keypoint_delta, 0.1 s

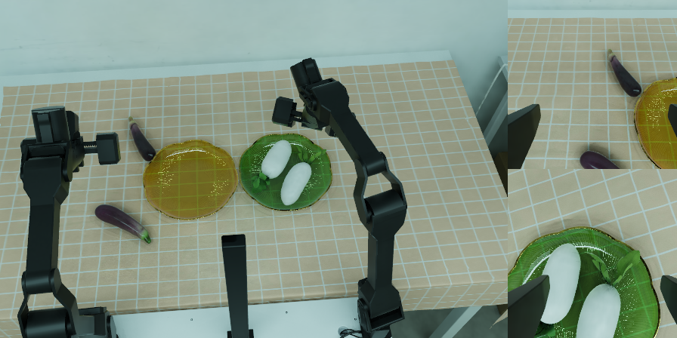R 136 1056 844, 1 89 45, 97 10 -20, 74. L -371 941 701, -7 65 75, 100 1 9, 86. Camera 1250, 0 83 56, 100 0 0

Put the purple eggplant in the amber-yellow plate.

R514488491500497504493497513 L500500500
